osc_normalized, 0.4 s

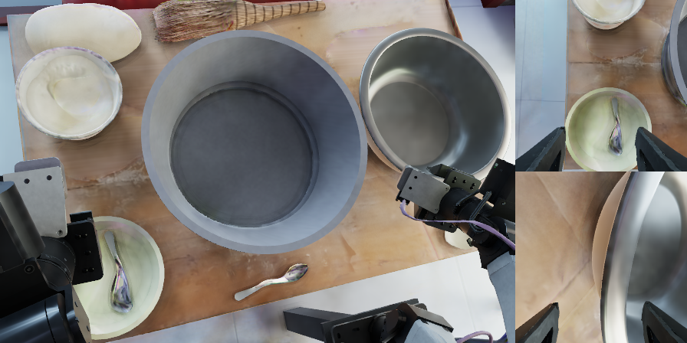R 251 -346 116, 52 -13 -84, 74 -41 53, 54. L 262 271 283, 47 -1 -88, 0 -100 1, 46. Camera 177 180 854, 19 -27 -94, -20 -95 23

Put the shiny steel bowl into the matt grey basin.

[0.042, -0.027, -0.075, -0.003, -0.004, 0.000, -0.18, 0.000, 0.000, 0.000, 0.000, 0.000, 0.000, -0.06]
